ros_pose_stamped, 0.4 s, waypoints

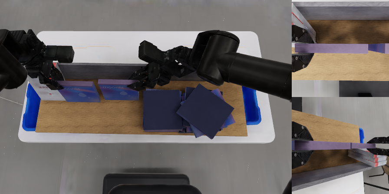R 446 62 276, -5 71 -70, 100 0 -8, 19. L 444 331 262, -12 -10 -99, -99 0 12, 18. Camera 165 3 1002, 30 1 -95, 2 -100 0
right_pose: {position: {x: 0.4461, y: 0.0622, z: 0.2756}, orientation: {x: -0.664, y: -0.639, z: -0.248, w: 0.300}}
right_gripper: {position: 0.0187}
left_pose: {position: {x: 0.4442, y: 0.3314, z: 0.2618}, orientation: {x: 0.707, y: -0.703, z: -0.007, w: 0.076}}
left_gripper: {position: 0.0185}

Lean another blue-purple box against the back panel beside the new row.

right_pose: {position: {x: 0.4478, y: 0.0641, z: 0.2697}, orientation: {x: -0.667, y: -0.638, z: -0.240, w: 0.301}}
right_gripper: {position: 0.0000}
left_gripper: {position: 0.0000}
